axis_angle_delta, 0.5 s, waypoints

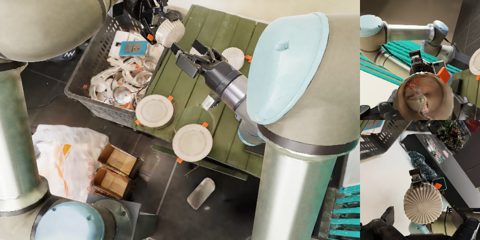R 478 115 230, 62 78 3, -63 47 62, 87. L 507 155 231, -62 -79 -4, -29 27 -92, 76. Camera 77 3 765, 34 15 -93, 18 -98 -9

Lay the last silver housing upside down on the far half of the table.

right position: 2.7 3.8 0.4; gripper: 8.8
left position: 0.0 0.0 0.1; rotation: 0.33 -0.27 0.90 0.1; gripper: 3.6
